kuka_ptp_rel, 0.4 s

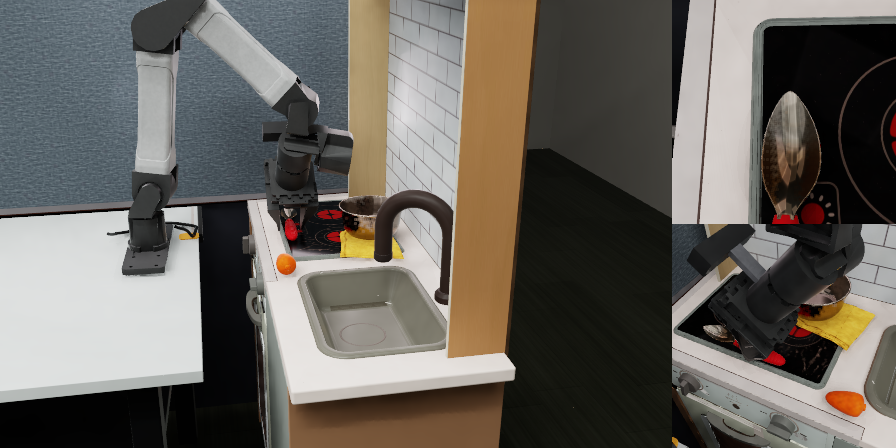R joints -8 96 53 -56 -39 -103, 248 40 16, -3 64 -77, 100 3 -2, 38. Camera 162 -1214 496, 12 93 -36, 99 -13 0

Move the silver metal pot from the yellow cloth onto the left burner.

PTP_REL {A1 -2.32, A2 -2.88, A3 6.71, A4 -10.95, A5 0.09, A6 -1.81}
GRIP(37.9)
